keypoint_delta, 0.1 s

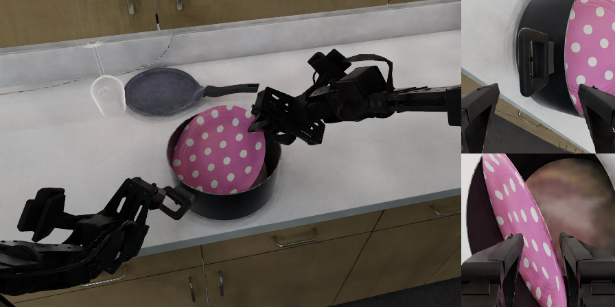R 56 555 540, -54 72 43, 79 61 -2, 30. L -136 561 361, 19 62 76, 44 -74 50, 68. Camera 709, 0 75 66, 100 0 0

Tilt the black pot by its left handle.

R501501500504503499497498499 L496524468498459512516478529
